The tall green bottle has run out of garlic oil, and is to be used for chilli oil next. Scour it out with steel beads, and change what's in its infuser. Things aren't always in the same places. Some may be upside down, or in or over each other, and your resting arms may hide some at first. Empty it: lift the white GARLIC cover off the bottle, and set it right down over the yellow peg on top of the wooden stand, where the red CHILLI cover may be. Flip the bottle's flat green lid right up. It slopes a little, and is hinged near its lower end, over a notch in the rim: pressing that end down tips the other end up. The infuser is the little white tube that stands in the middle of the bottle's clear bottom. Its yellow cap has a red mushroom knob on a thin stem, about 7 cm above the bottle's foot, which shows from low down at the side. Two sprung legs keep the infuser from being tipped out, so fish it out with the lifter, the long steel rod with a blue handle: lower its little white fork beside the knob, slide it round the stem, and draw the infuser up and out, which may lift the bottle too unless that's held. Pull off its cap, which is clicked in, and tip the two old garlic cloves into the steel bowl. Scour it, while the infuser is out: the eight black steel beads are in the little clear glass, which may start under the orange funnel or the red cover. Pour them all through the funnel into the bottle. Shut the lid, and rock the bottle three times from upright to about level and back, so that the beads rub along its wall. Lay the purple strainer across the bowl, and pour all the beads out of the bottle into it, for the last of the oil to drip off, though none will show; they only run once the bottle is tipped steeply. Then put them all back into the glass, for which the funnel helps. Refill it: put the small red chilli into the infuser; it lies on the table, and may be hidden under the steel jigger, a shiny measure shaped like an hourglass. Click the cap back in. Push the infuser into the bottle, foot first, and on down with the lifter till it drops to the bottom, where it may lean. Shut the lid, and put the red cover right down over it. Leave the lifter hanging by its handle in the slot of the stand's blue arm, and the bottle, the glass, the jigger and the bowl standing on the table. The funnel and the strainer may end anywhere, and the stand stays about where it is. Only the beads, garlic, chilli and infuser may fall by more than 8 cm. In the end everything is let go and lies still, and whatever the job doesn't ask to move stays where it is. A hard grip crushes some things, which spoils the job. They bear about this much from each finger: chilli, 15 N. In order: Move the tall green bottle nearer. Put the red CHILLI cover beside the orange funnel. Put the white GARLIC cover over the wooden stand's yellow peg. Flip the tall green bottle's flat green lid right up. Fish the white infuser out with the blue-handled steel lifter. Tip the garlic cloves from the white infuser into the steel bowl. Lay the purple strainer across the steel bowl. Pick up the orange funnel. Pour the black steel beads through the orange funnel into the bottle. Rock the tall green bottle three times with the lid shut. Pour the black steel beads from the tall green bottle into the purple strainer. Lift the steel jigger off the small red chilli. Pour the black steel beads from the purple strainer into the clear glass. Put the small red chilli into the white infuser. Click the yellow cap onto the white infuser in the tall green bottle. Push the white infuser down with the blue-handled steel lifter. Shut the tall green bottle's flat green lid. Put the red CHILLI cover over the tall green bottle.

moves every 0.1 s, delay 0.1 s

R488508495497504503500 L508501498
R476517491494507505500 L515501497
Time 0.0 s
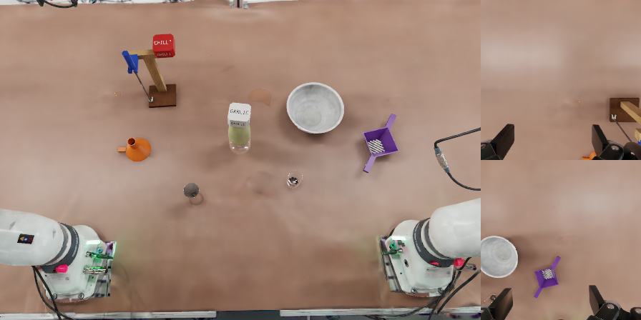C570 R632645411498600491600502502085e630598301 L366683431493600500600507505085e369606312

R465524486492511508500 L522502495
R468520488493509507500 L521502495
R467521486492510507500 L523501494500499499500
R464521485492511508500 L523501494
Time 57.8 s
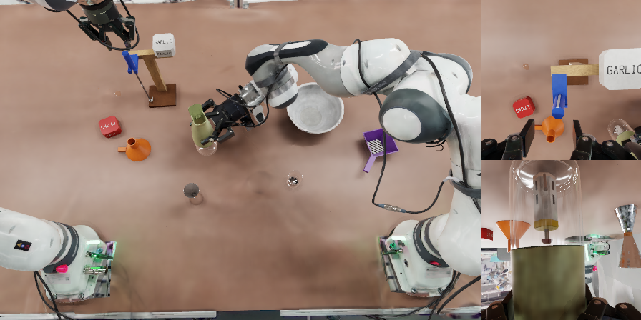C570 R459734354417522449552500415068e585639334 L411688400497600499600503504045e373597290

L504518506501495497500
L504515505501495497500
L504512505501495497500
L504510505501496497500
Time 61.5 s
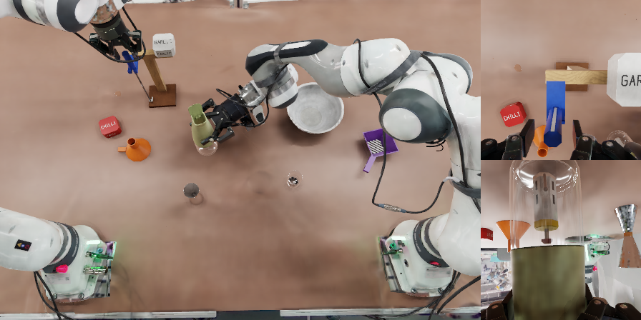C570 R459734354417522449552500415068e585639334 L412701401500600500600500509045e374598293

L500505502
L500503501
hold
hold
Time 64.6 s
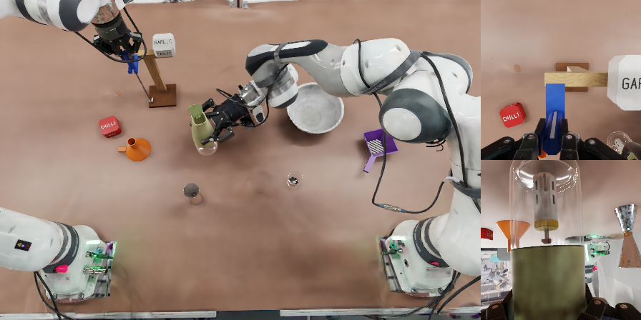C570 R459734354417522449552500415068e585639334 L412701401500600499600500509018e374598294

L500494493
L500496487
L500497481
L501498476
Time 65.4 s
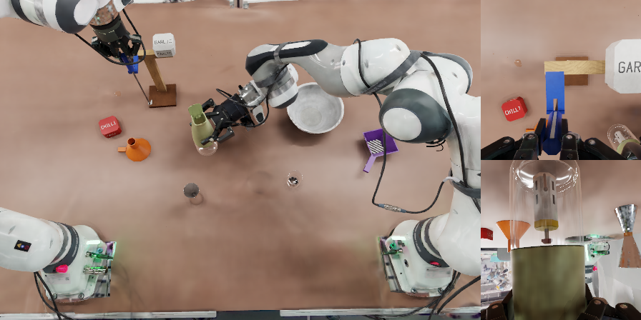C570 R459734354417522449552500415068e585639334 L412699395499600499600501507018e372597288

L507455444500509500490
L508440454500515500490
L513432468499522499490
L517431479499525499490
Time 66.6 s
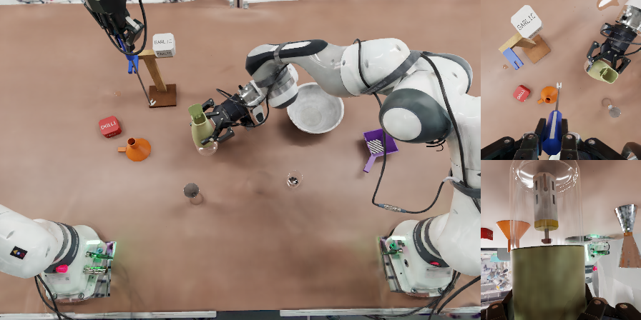C570 R459734354417522449552500415068e585639334 L436647369495600496581502441018e373595277

L559470489497525502490
L554477492498523502490
L548482495499521502490
L547487495499520502490
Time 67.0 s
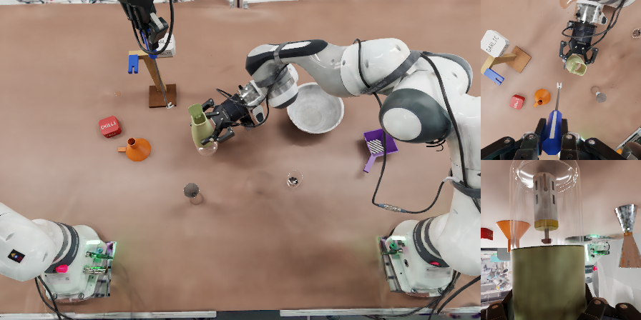C570 R459734354417522449552500415068e585639334 L452638362493600494564500423018e379597284

L545490495499519502490
L541493495499517502490
L535495497500514502490
L527503501500510501490
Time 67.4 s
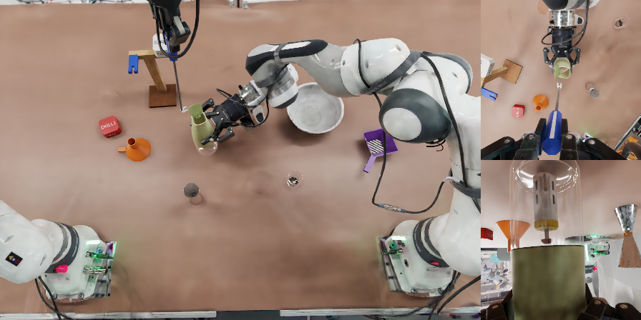C570 R459734354417522449552500415068e585639334 L463635358490599494549499413018e385599290

L520509503500507501490
L514513505500506501490
L510513505501505501490
L510512505502504501490
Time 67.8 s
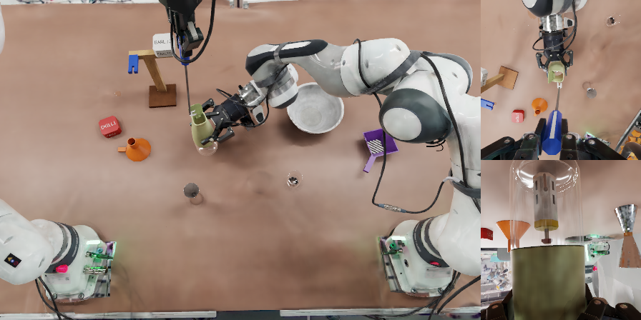C570 R459734354417522449552500415068e585639334 L467637357489599492544498410018e389600293

L509510505502503500490
L509511505503503500490
L510512505503503500490
L510514505503504500490
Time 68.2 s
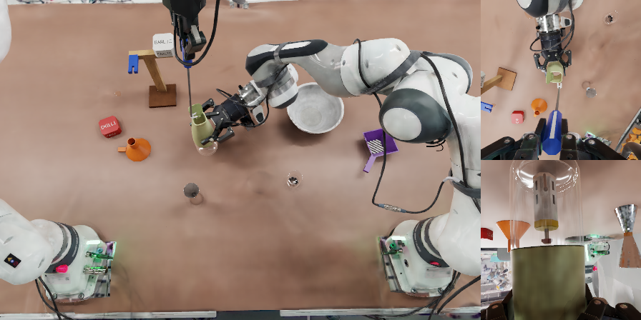C570 R459734354417522449552500415068e585639334 L469638357489599492543498410018e389601293

L509513505503503500490
L507511505503503500490
L505509506503502500490
L505507506503502500490
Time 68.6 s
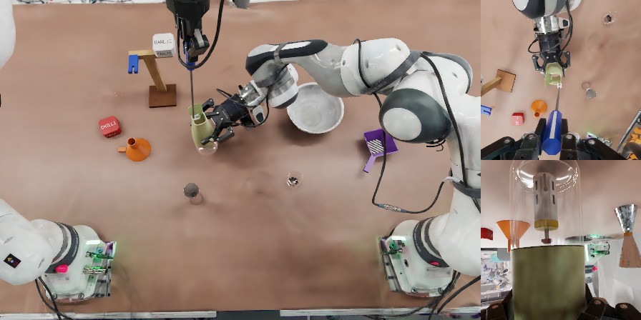C570 R459734354417522449552500415068e585639334 L470640357489599492542497409018e389601293

L505507506503501500490
L505507506503501500490
L504507505
L502505503
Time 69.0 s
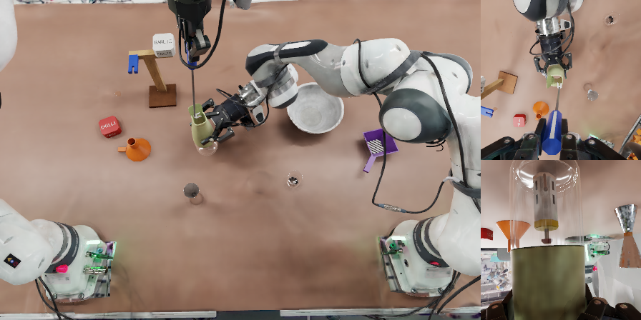C570 R459734354417522449552500415068e585639334 L471641358489599494541499409018e389601293

L500503502
L499500501
hold
hold
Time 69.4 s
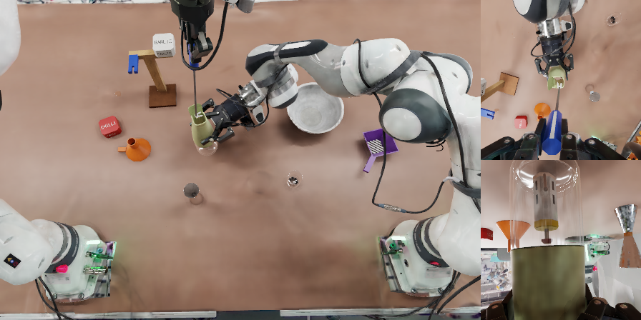C570 R459734354417522449552500415068e585639334 L471642358489599495541500409018e390601293

hold
hold
hold
hold
hold
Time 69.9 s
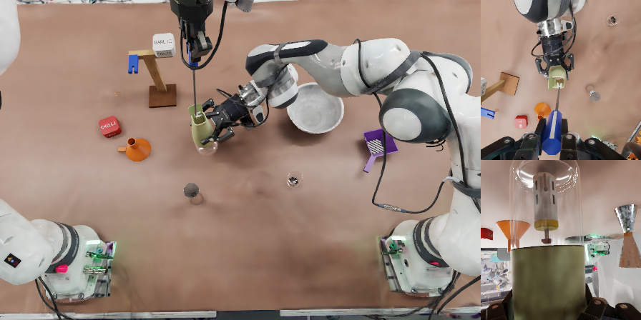C570 R459734354417522449552500415068e585639334 L471642358489599495541500409018e389601293

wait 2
L499501500
L499503500
L498510500
L498516499
L497520498
L496520496
L495518495
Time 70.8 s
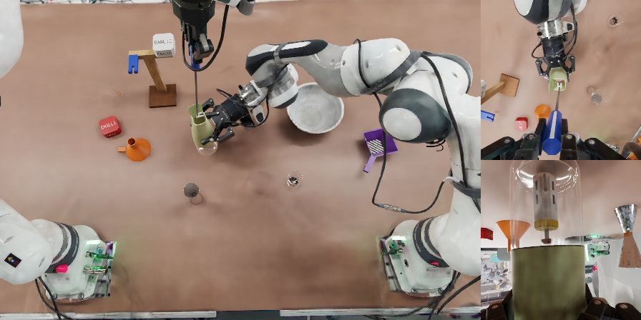C570 R459734354417522449552500415068e585639334 L471646359489599495541500409018e389601293

L495512495
L495510495
L495510495
L496511495
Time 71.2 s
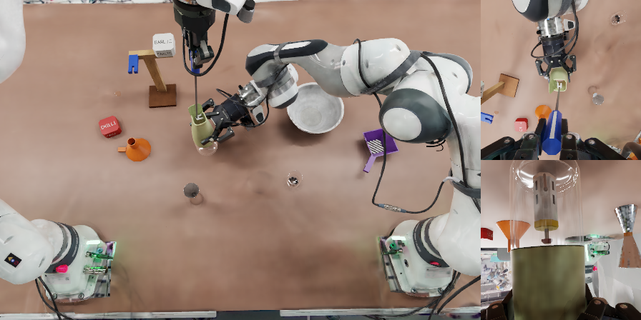C570 R459734354417522449552500415068e585639334 L471649359488599496540501409018e388600292

L496512495
L496510495
L497507495
L497504495
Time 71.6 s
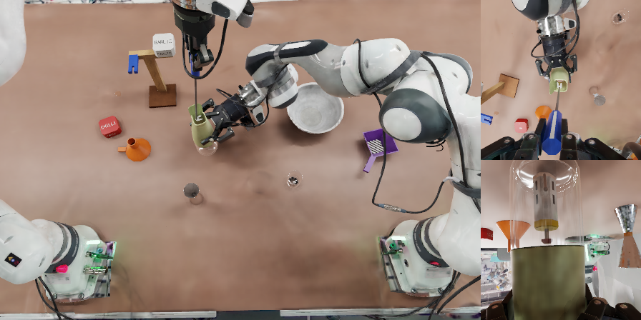C570 R459734354417522449552500415068e585639334 L470651359488599496540501408018e387600291

L498503495
L498502495
L498502495
L498502495
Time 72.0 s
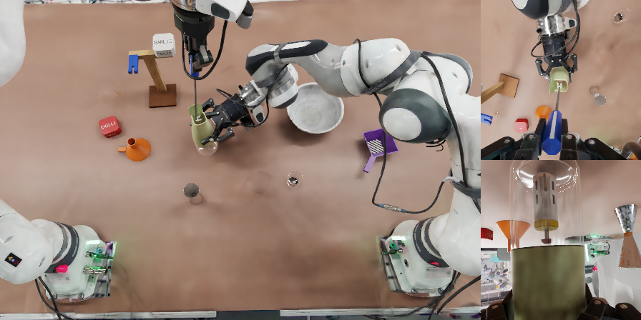C570 R459734354417522449552500415068e585639334 L470651359488599496540501408018e387599290

L499502496
L500501497
hold
hold
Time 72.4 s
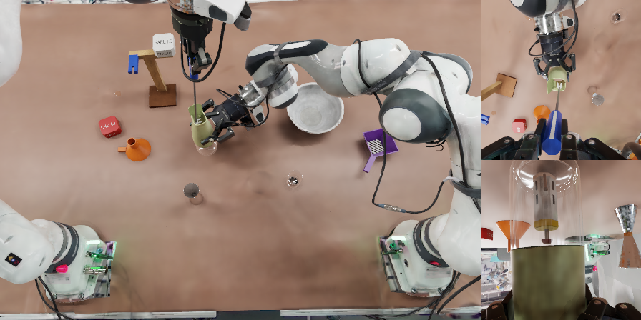C570 R459734354417522449552500415068e585639334 L469652358489599495541500409018e386599290

hold
hold
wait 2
L499515500
L497529500
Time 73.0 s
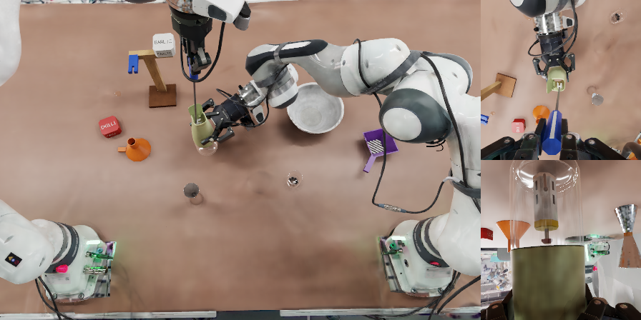C570 R459734354417522449552500415068e585639334 L470652358489599495541500409018e386599289

L495533499
L491540498
L489542497
L490534497
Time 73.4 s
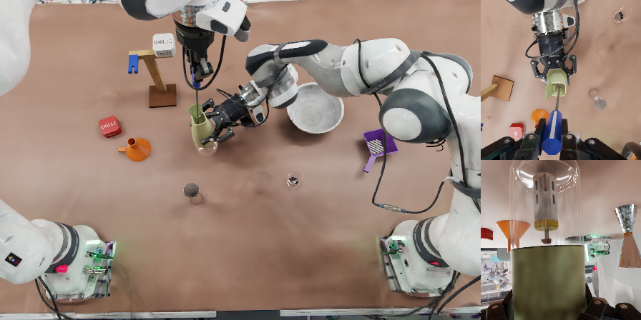C570 R459734354417522449552500415068e585639334 L469664359489599494541499409018e385598288

L489536496
L489537496
L490529497
L491529497
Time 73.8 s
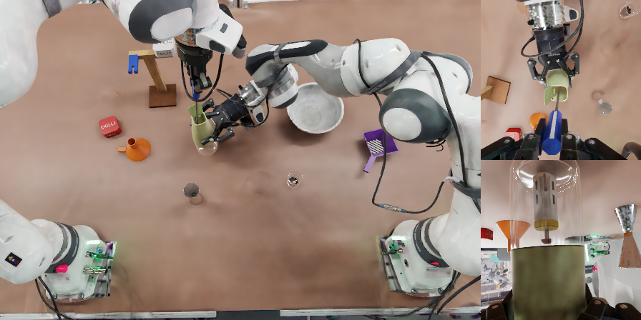C570 R459734354417522449552500415068e585639334 L467675358489599494541500409018e384598287

L492525497
L493523497
L494520497
L496516498
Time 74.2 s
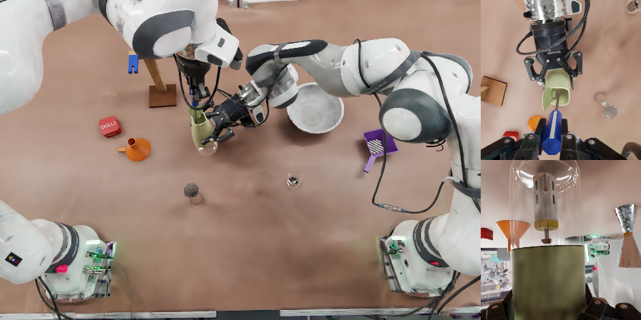C570 R459734354417522449552500415068e585639334 L465684358489599494541500409018e383598286

L497512498
L498509499
L499508499
L500508499
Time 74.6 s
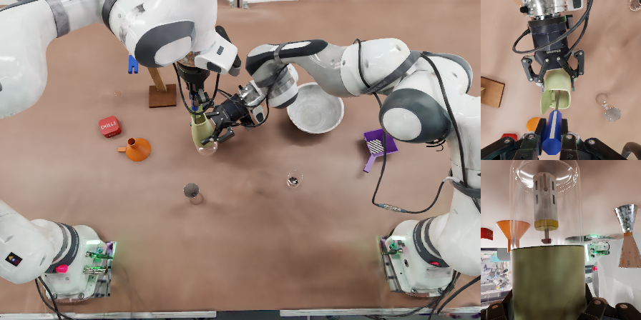C570 R459734354417522449552500415068e585639334 L465688358489599495541500409018e383597286

L500508499
L500507500
L500505500
L501502500
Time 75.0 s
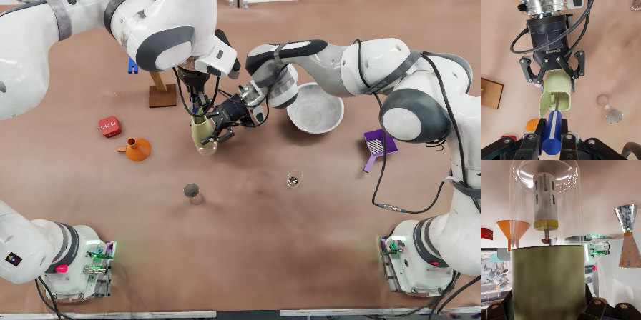C570 R459734354417522449552500415068e585639334 L465690357489599495541500409018e383597286

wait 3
L500500503
L499500505
L499500505
L500500504
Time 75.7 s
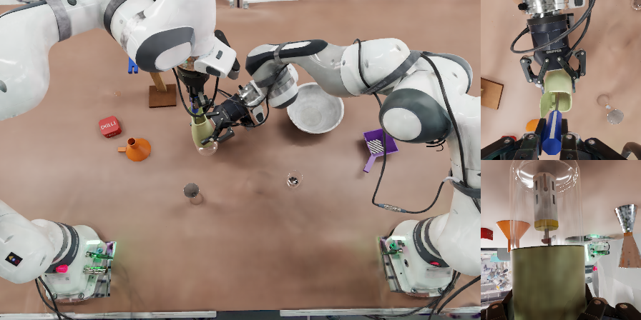C570 R459734354417522449552500415068e585639334 L464690358489599495541500409018e383597286

L500500503
L500500502
L500500502
L500500502
L500500502
L500500502
L500500502
L500500502
hold
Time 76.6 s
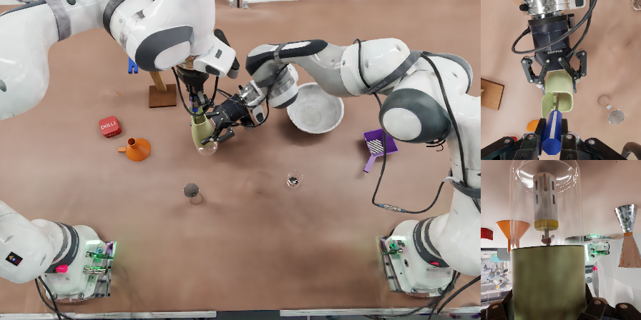C570 R459734354417522449552500415068e585639334 L464690358489599495541500409018e383598287

hold
hold
hold
hold
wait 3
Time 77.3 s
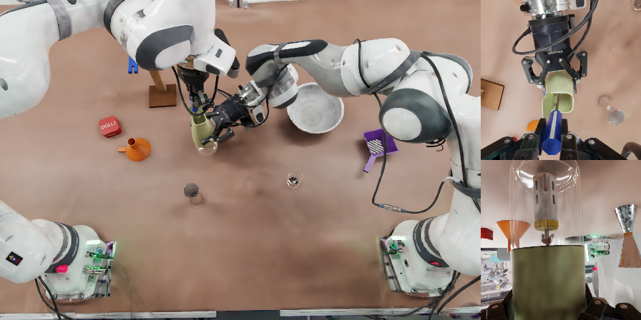C570 R459734354417522449552500415068e585639334 L464691359489599494541499409018e383598287

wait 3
L501499501501500499490
L503499503502500498490
L505499504503500496490
L506499505503500494490
L506500504503500495490
